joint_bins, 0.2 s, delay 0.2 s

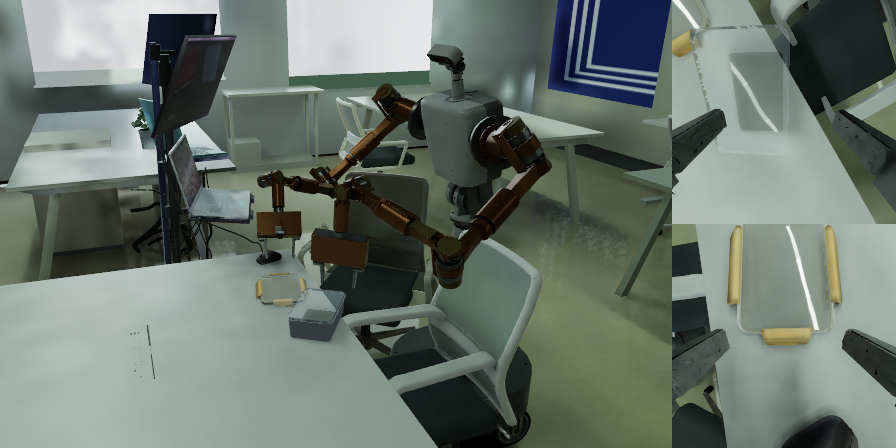R joints 148 -79 -100 -68 49 90 -50, 563 -138 77, 13 49 -86, 97 -22 1, 84. L joints 23 63 -42 -94 -67 97 58, 497 275 151, -1 -13 -99, -84 54 -7, 84. Camera 1032 1743 896, -32 -88 -34, -94 34 0

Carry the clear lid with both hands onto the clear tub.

128 126 131 129 124 129 126 252 128 128 128 128 128 128 128 254
